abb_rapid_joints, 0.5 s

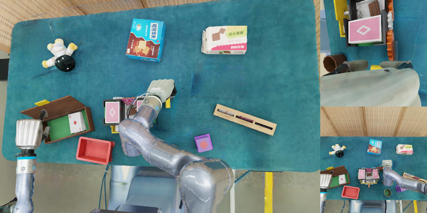R joints 85 -83 34 -81 52 65 -91, 444 -99 126, -33 22 -92, 94 -4 -35, 22, tips -5 97 110, -20 128 139, -25 92 89, -46 87 89, -60 89 72. L joints -10 -79 -10 -110 70 82 66, 359 346 158, 36 -24 -90, 91 -13 39, 40, tips 27 92 117, 48 135 134, 43 85 81, 56 87 66, 71 88 55. Camera 342 -253 906, 10 19 -98, 1 -98 -19
T_ROB_R: MoveAbsJ [84.8,-83.2,34.2,-81.4,52.4,65.4,-91.3], vmax, fine, tool0;
T_ROB_R: g_MoveTo 22.2;
T_ROB_R: Set_thumb [-4.5,97.5,110.1];
T_ROB_R: Set_index [-19.7,127.8,138.8];
T_ROB_R: Set_middle [-25.0,91.5,89.1];
T_ROB_R: Set_ring [-45.7,87.1,88.7];
T_ROB_R: Set_little [-59.6,88.8,71.6];
T_ROB_L: MoveAbsJ [-10.2,-78.9,-10.3,-109.8,69.8,82.1,65.7], vmax, fine, tool0;
T_ROB_L: g_MoveTo 40.0;
T_ROB_L: Set_thumb [27.0,92.2,117.0];
T_ROB_L: Set_index [48.3,134.9,134.2];
T_ROB_L: Set_middle [43.3,85.2,81.3];
T_ROB_L: Set_ring [55.8,87.1,66.1];
T_ROB_L: Set_little [71.4,87.6,55.4];

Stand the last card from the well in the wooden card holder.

T_ROB_R: MoveAbsJ [93.8,-90.8,34.7,-71.5,51.8,64.6,-94.4], vmax, fine, tool0;
T_ROB_R: g_MoveTo 20.3;
T_ROB_R: Set_thumb [-4.3,97.6,109.4];
T_ROB_R: Set_index [-19.7,128.3,138.9];
T_ROB_L: g_MoveTo 38.5;
T_ROB_L: Set_thumb [27.3,91.8,117.7];
T_ROB_L: Set_index [48.3,135.3,134.3];
